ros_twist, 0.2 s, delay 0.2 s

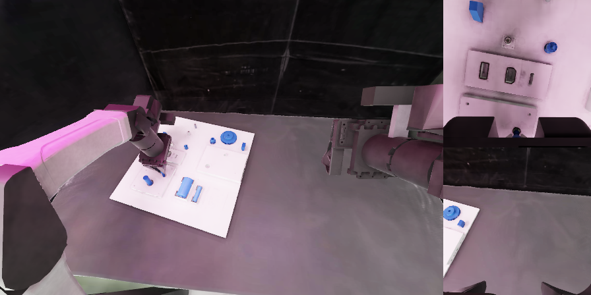R 330 -247 215, 73 1 -69, 1 -100 0, 74. L 387 214 44, 21 -2 -98, -9 -100 0, 9. Camera 117 -6 566, 57 5 -82, 4 -100 -3

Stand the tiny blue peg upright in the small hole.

right_twist: {linear: {x: 0.000, y: 0.000, z: 0.000}, angular: {x: 0.00, y: 0.00, z: 0.00}}
right_gripper: {position: 0.074}
left_twist: {linear: {x: 0.007, y: -0.004, z: -0.006}, angular: {x: 0.00, y: 0.00, z: 0.00}}
left_gripper: {position: 0.000}
